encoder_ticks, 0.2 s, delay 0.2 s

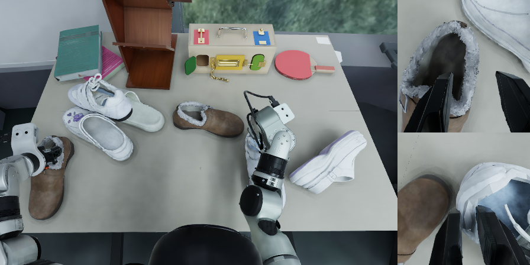R joints -78 -3 -41 35 62 50 -92, 411 -142 100, 36 -10 -93, -78 -58 -24, 14. L joints -37 84 -9 30 -66 62 -12, 307 431 114, 59 18 -79, 26 -96 -3, 37. Camera 89 6 688, 47 3 -88, 7 -100 0
1164,2013,1580,2448,2759,2613,1005,14,1628,3004,1949,2395,1296,2749,1908,37

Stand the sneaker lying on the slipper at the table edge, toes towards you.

1170,2021,1568,2415,2725,2622,1007,0,1628,3004,1949,2395,1296,2749,1908,37
